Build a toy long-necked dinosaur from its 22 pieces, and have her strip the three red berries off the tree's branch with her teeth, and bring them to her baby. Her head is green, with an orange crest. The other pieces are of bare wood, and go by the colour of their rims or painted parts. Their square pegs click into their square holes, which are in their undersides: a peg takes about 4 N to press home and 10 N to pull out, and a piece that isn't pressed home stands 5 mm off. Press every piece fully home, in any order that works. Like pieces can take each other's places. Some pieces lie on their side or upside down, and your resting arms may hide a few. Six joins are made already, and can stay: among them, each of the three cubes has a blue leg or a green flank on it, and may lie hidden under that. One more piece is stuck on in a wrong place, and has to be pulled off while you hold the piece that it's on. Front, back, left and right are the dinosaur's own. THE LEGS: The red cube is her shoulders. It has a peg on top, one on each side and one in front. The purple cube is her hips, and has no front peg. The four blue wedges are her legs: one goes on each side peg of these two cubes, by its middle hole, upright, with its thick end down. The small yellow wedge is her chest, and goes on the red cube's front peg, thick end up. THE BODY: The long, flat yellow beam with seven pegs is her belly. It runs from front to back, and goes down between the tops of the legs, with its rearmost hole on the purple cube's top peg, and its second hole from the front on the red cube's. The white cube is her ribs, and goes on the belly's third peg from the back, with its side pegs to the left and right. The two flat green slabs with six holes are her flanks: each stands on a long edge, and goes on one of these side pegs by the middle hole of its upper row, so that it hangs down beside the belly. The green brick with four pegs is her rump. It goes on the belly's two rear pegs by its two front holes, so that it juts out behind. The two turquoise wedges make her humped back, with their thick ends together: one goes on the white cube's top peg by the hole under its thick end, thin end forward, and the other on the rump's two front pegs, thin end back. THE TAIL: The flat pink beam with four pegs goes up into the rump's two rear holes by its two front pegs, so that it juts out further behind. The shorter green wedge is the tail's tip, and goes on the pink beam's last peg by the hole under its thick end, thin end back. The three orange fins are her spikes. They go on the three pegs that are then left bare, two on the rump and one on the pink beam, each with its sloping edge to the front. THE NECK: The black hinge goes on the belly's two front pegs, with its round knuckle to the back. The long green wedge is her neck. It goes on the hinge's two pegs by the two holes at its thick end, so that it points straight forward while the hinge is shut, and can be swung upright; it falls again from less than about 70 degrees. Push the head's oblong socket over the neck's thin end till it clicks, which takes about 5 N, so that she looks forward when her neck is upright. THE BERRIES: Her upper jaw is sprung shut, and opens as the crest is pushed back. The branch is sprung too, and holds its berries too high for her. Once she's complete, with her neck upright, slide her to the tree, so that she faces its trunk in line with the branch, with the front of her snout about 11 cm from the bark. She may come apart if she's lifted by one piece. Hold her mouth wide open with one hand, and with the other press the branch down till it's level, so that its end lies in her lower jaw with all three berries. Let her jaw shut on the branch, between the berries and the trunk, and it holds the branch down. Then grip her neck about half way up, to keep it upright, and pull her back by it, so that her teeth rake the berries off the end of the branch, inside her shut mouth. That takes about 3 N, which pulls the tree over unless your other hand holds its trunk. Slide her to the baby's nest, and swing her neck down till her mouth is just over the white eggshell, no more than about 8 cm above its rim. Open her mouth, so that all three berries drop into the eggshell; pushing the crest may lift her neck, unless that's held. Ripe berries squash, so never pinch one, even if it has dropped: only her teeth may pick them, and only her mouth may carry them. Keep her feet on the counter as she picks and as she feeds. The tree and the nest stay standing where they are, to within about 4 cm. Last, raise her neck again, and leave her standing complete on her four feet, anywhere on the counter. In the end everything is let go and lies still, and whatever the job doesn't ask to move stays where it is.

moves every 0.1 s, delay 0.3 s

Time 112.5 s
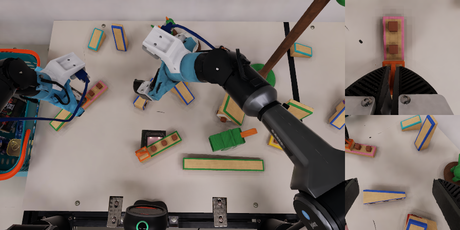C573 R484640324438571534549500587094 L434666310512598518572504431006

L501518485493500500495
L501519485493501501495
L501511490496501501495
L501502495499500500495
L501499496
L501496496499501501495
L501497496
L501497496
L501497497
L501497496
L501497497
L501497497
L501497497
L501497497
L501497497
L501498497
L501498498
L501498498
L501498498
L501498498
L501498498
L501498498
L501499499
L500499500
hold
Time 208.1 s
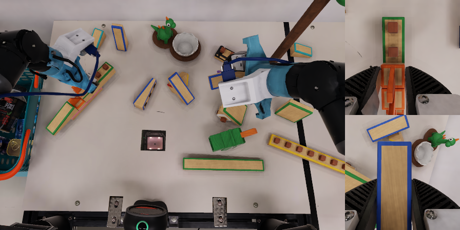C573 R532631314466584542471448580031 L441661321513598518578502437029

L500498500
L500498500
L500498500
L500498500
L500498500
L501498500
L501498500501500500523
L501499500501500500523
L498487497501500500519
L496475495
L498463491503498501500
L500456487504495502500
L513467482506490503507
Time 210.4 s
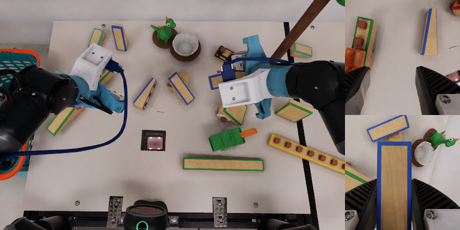C573 R532631314466584542471448580031 L460651307505593535590511458057

L518509498505499495500
L518510498504500495500
L516509498504500496500
L514508498503501496500
L512508498502501497500
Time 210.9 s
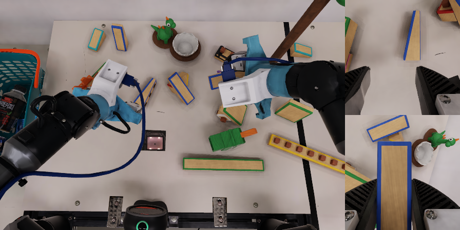C573 R532631314466584542471448580031 L468657304509591541592508462057

L510509498502501498500
L510509498
L510509498502500498500
L510509498
L507507499
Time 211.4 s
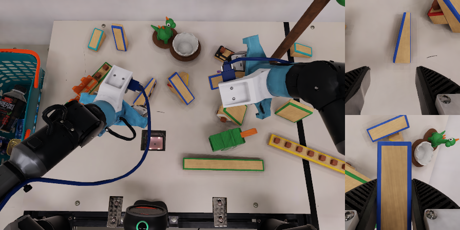C573 R532631314466584542471448580031 L472659304512589543593506463057

L505505500
L504504500
L504504500
L504504500
L504504499
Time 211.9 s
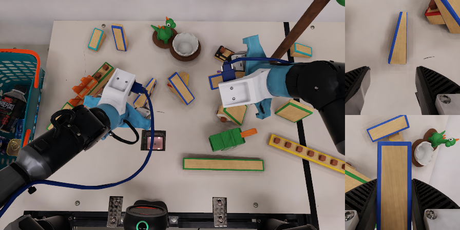C573 R532631314466584542471448580031 L473660303512589544593505463057

L504504500
L503503500
L502503499
L502502499
L502503499
L502503499
L502502499
L502502499
L502502500
L502502500
L502502500
L502502500
L503510504
L505516507500501499500
L504518509
L503516508
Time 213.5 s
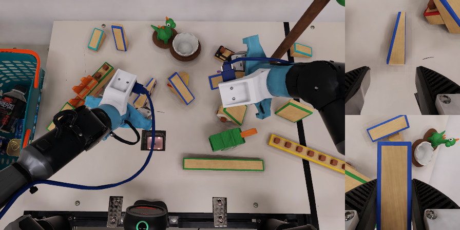C573 R532631314466584542471448580031 L474661304513589545593505463057

L501510506
L501508505
L500508505
L500509505
L500508505
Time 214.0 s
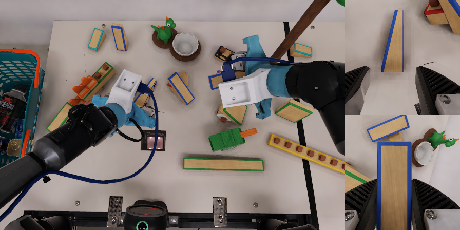C573 R532631314466584542471448580031 L476667306514589544592504462057

L500508505
L500507505
L500504504
L499502502
L499500502500500499460
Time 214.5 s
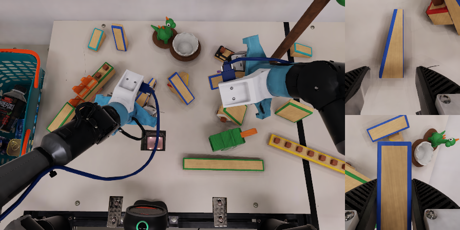C573 R532631314466584542471448580031 L476670308514589544592504462057

L499499502500500499460
L499500501500500499460
L500500501500499499469
L500500501500499499469
L500500501500499500469
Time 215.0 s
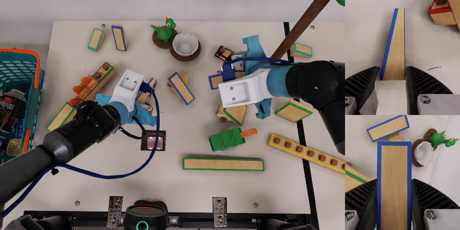C573 R532631314466584542471448580031 L476671308514589544592504461031

hold
hold
hold
hold
R496494498497505504490 L500489500
R493489496494509508490 L500479500
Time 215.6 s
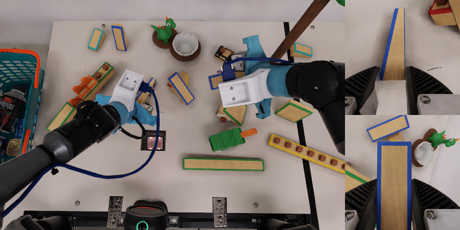C573 R532631314466584542471448580031 L476671308514589544593504462031

R491485495491512511490 L499466498500501498490
R489482493489513513490 L499455496500502495490
R490486494491511510490 L498460496501502494490
R491488493491511510490 L495460495500502492490
R491489493490511510490 L492459494500502491490
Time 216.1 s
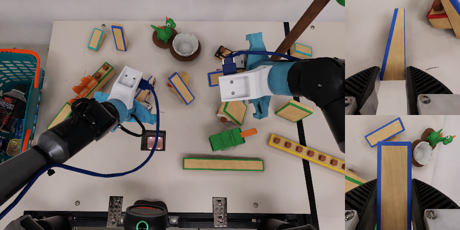C573 R530628313463584541484451586031 L476664308515589543592503461031

R491489493490511510490 L492458493500503490490
R491488493490512512490 L491456491500504487490
R490488492489513513490 L490455489500505484490
R492490493491511510490 L493464490500505486490
R492489493491511510490 L500462488501505486490
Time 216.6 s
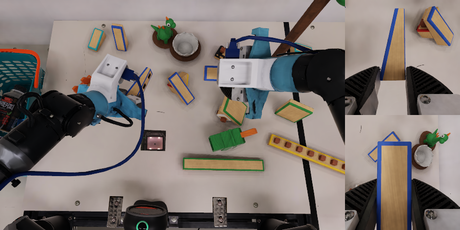C573 R527623311458583537504461592031 L474649306527586543591492459031

R493488493491512511490 L506459484501505486490
R493488493492511510490 L508460484501505487490
R493488493491511511490 L514459484501504489490
R493486493491511511490 L519459484501503491490
R494486493492511510490 L520462484500503492490
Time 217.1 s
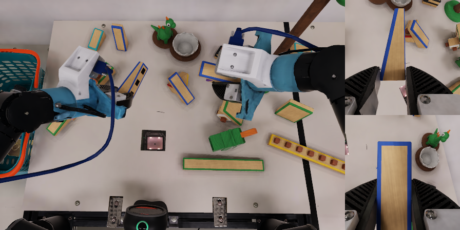C573 R524621309452582533523475594031 L473635302545580540586475455031

R493486492491513512490 L514474488500502494490
R492486491490515514490 L507485492500501497490
R491486490489516515490 L504492495
R491488490487517515490 L503492496
R491489490487517515490 L502492496
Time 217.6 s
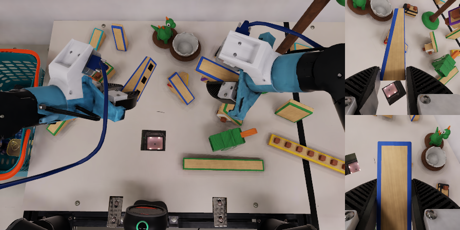C573 R520617306445578531543494590031 L478624298552576539582468453031

R491490491487518516490 L501493496
R490490491488518516490 L501493497
R490490493488518516490 L501493497
R489490494489518516490 L501493497
R488491494489517516490 L501493497
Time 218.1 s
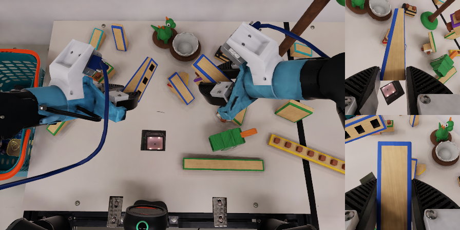C573 R517615303439573531560518578031 L479624298552576539582468453031

R487492494489517516490 L501493497
R486492494489517516490 L501494497
R485492494488517516490 L501495498
R485492494488517516490 L501497499
R485493495488518515490
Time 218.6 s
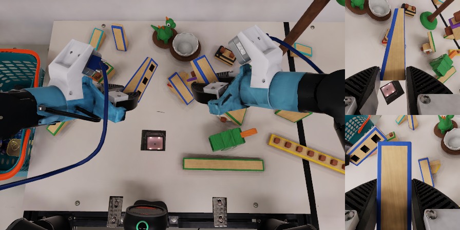C573 R513614301433565534571544556031 L479623298552576539582468453031

R484493496489518515490
R483493496489518516490
R483494497489518516490
R483494498489517515490
R484494499491515514490
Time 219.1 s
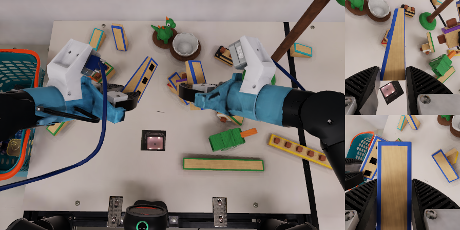C573 R506614298430559540570565528031 L479623297552576539582468453031

R487493499493512512490
R491494499495510509490
R492493499496508508490
R492493500497508507490
R493494500497507506490
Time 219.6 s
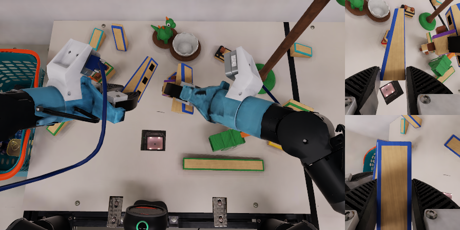C573 R499615297428553546561580503031 L479622297553576539582468453031

R493495500497507506490
R496495500499505504490
R499496501500503502490
R501496501
R501495501
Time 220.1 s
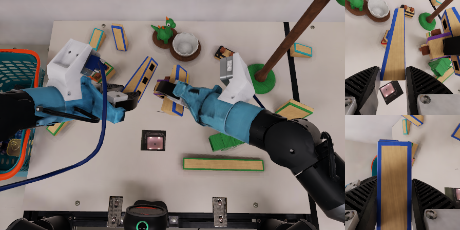C573 R496614297429550549554584494031 L479622297553575539582467453031

R501495501
R501495501
R501495501
R501495501
R501495501
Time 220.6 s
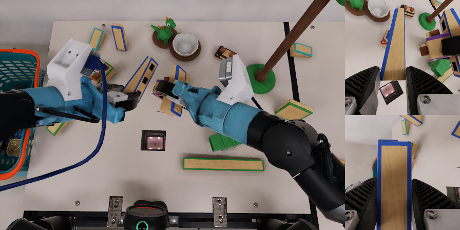C573 R496614297429550549554584493031 L479622297553575539582467453031

R501495501
R501495501
R501495501
R500495500
R500496500
R500497500
R500497500
R500497500
R500497500
R500498500
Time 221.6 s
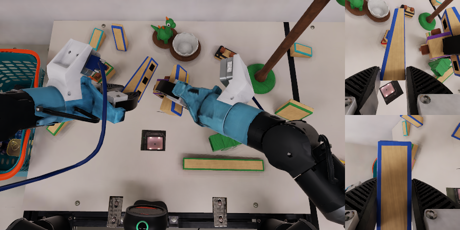C573 R496614297429550550554584494031 L479622297553575539582467453031

R500498500
R499498500
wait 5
L501501499
L502501498499499499490
L503500497
L504500497
L504500498
L503500499
L502499500
L502498500
L502497500
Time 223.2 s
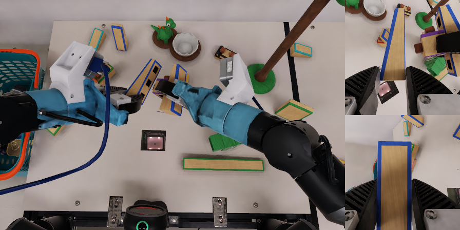C573 R496613297429550550554584494031 L481622295554575538581465453031

L503497501
L503497502
L502497502
L502496503
L502496503
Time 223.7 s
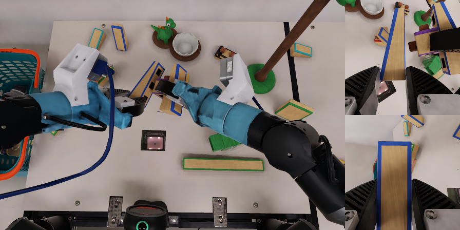C573 R496613297429550550554584494031 L483621294554576537581465453031

L503496502
L503496501
L503498500
L503500499
L503502498
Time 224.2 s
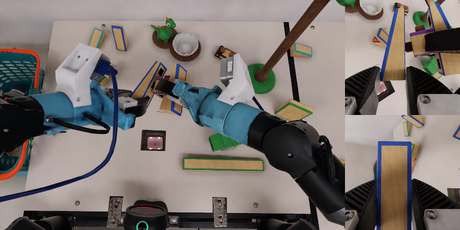C573 R496613297429549550554584494031 L484620293553576538582466454031

L503503497
L504504496
L504505495
L504506494
L504507494
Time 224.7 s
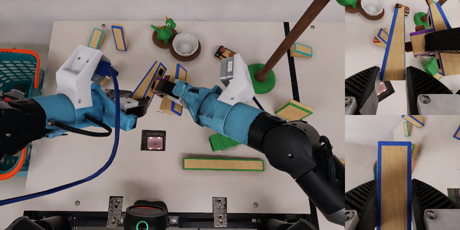C573 R496613297429549550554584494031 L484620293552576539583466455031

L504507494
L504507494
L502506495
L502506495
L502506495
